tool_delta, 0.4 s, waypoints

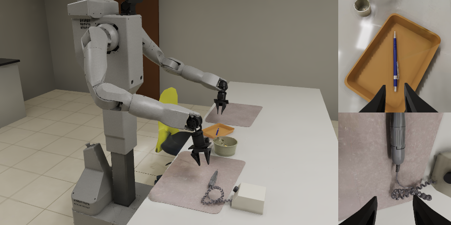R 170 749 1334, 23 95 -23, 90 -30 -33, 43. L 361 752 2057, -17 78 -60, -96 0 27, 23. Base. Camera 884, 0 34 94, 100 0 0

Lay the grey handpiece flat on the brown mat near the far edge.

R501498501500500500501 L500500500500500500501 B500500500
